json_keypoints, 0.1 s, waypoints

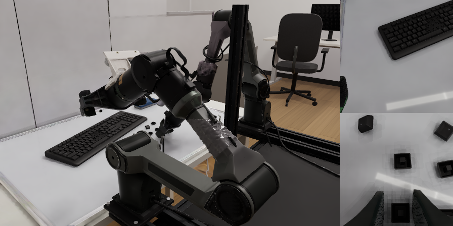R 228 -33 31, 62 21 -75, 32 -95 1, 25. L 103 291 253, 83 -10 -55, -15 -99 -5, 100. Camera -427 667 480, 61 -70 -36, -75 -66 0
{"right": {"points": [153.2, -57.7, 122.1, 220.7, -11.7, 31.3, 235.1, -54.0, 31.6]}, "left": {"points": [3.1, 303.9, 319.1, 93.4, 231.9, 250.6, 112.0, 350.8, 256.1]}}

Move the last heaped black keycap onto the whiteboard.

{"right": {"points": [168.4, -81.2, 160.7, 227.4, -21.6, 72.1, 241.8, -63.0, 65.0]}, "left": {"points": [3.2, 303.8, 319.2, 93.5, 231.7, 250.7, 112.1, 350.5, 256.1]}}
